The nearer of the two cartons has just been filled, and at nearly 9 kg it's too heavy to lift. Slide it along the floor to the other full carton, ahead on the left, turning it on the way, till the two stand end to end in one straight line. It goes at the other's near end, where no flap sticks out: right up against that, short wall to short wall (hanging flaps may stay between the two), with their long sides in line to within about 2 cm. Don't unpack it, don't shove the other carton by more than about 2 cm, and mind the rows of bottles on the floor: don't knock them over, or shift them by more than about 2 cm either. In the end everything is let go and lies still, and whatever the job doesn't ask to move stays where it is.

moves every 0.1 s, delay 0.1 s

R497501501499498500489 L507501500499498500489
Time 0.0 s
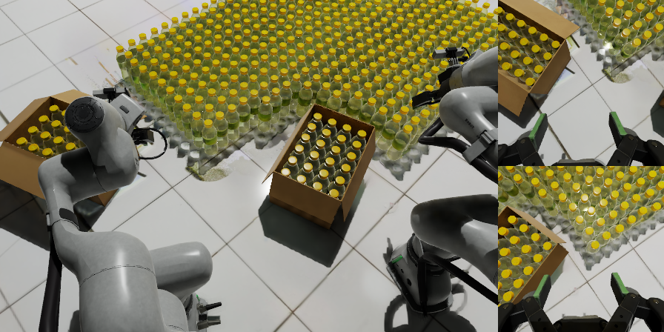C555 R636704447492589545598499519091e650659298 L422704406492587548599500517091e465660261

R495503502498497500489 L514502500498496500489
R490505505495493501491 L528504501495493500492
R485507507493489501500 L540506500493490500500
R483506509492487502500 L545506500492488500500
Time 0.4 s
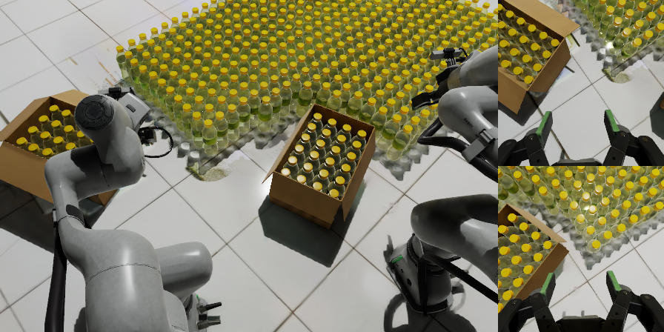C555 R634706447491590543598499522080e651657300 L427705406489589545598502521079e467659262

R481506510490486502500 L548506500491487500500
R481507511490486502500 L548505500491487499500
R482506510490487502500 L546503501491487499500
R482507510490486502500 L547504501490487498500
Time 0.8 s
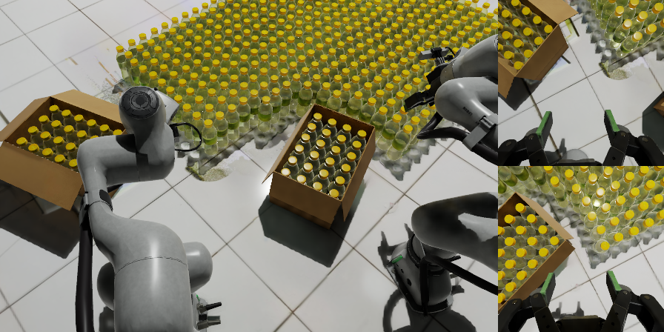C555 R629709450486593534594502533080e654651308 L440708406482592536594506533079e470658264

R482507510490486503500 L549504502490487498500
R483506509490486503500 L548504502490487498500
R483507509490486503500 L549505503490487499500
R483508509490486502500 L550506503490486499500
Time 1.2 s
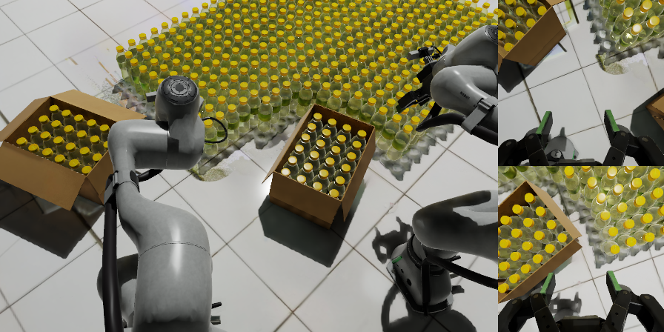C555 R624713452481595524589507544080e657645317 L454710406478594526590509543079e472655269

R484508509490487502500 L548505503490487499500
R484509510490487502500 L548506503490486499500
R484509510490486502500 L548506503490486499500
R485508509490487502500 L546506503490486499500
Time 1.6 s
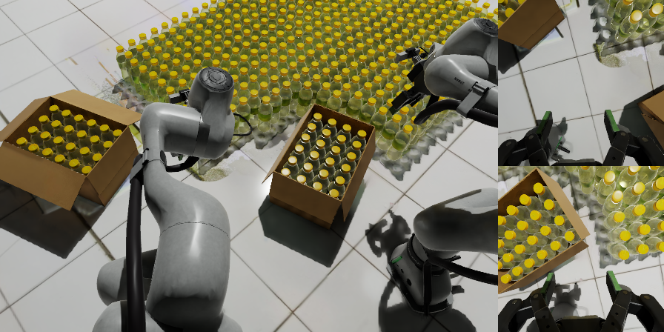C555 R620717454478597513583512554080e657640327 L468714406474596515584514553079e474650276

R486509509490486503500 L547507504490486499500
R486510509490486503500 L548508504490486499500
R486510509491487503500 L547507504490486499500
R486510510491487502500 L548508503490486499500
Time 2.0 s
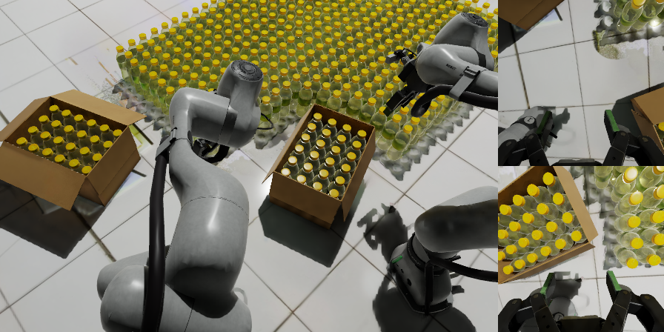C555 R616721455476597501576518562080e656636338 L481717406472596504576520562079e477645285

R486511509490487502500 L549509503489485499500
R487510509491487502500 L547509503490486499500
R487511509491487503500 L548510504489486498500
R488512509490486503500 L549510503489486498500
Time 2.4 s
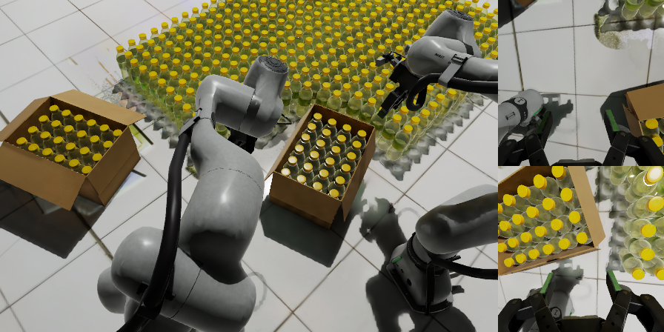C555 R613726457476597490568524569080e653634348 L493722406472596492568526569079e478641297

R488511509491487503500 L548510503489486498500
R489512509491487502500 L549511503489486498500
R488513509491487502500 L549512503489486499500
R489512509491487502500 L546511503490486499500
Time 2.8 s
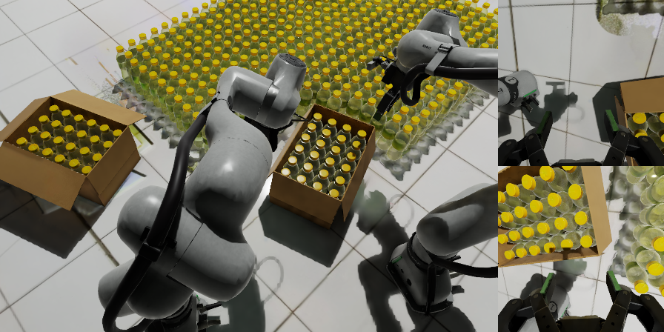C555 R610731458476595479559531575080e648633358 L507728406474594480558532575079e477637312

R490512509491488502500 L541510504490488499500
R491510508492489502500 L535507505491489499500
R493508507493491502500 L530505505492491498500
R494505506494492503500 L528502504492491496500
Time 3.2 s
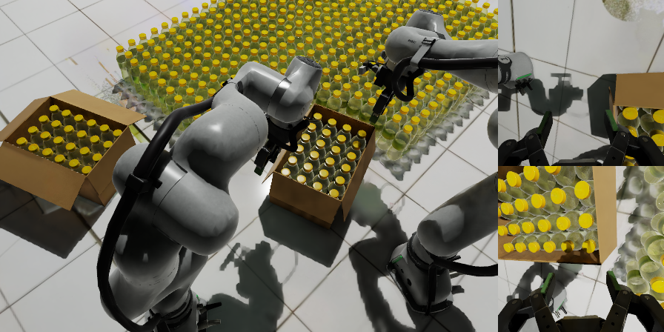C555 R608736459479593469551537578080e643633367 L516733406473592473549538578079e468635331

R494502506495494503500 L525501503492492496500e445514578
R495500505496495503500 L520501502493494497500
R496498504497496502500 L514500502495496499500
R496498503498497502500 L510499502497497501500
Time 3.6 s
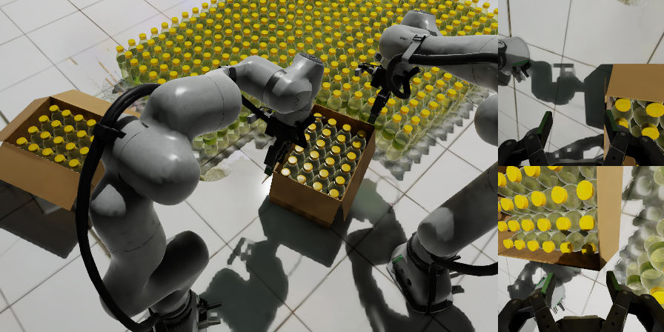C555 R607738460480591465546541579080e640633373 L523735406480591464546541579079e455638350

R496498503498497502500 L507498503498497502500
R495498502498497502500 L506498503499497502500
R495499502497496502500 L506499504499497502500
R496499502497497503500 L505499504499498503500
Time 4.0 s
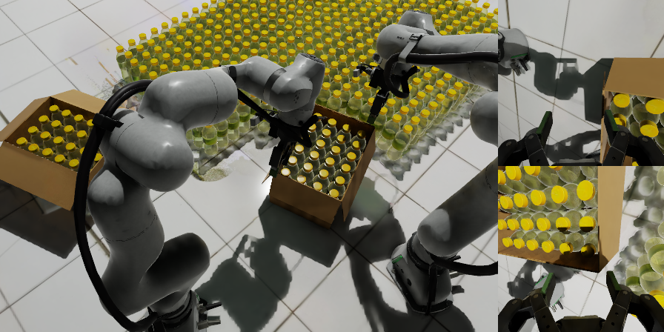C555 R607739460481591463545541579080e639633374 L526736406481590462544543579079e453640355

R496498503498497503500 L502498505499499503500
R497497503499498502500 L500496504
R497495502 L499495505
R497494501 L497495505
